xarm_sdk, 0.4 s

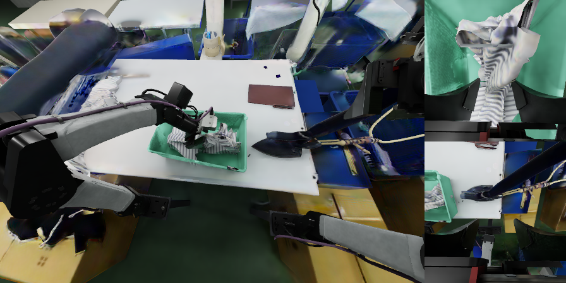R 280 -345 294, 44 0 -90, 3 -100 2, 87. L 282 80 77, -2 -70 -71, -100 1 2, 78. Camera 52 -8 567, 41 10 -91, 12 -99 -6
right.set_servo_cartesian([280.2, -345.1, 294.4, 178.9, -26.4, 2.0])
right.set_gripper_position(850)
left.set_servo_cartesian([281.8, 80.0, 77.4, 178.2, -44.7, -89.4])
left.set_gripper_position(760)

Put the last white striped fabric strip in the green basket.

right.set_servo_cartesian([280.0, -345.1, 294.5, 178.9, -26.4, 1.9])
left.set_servo_cartesian([283.0, 77.4, 81.3, 178.6, -45.6, -90.0])
left.set_gripper_position(769)
